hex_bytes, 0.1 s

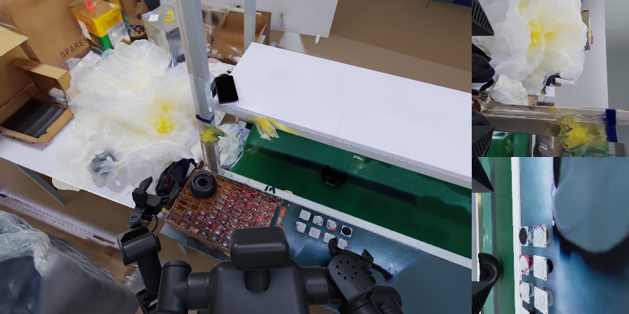R 434 1168 376, 29 68 67, -91 -2 42, 108. L -323 1049 625, 21 26 94, 97 3 -23, 108. Camera 1299, -2 82 57, 100 2 0

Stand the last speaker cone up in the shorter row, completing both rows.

done
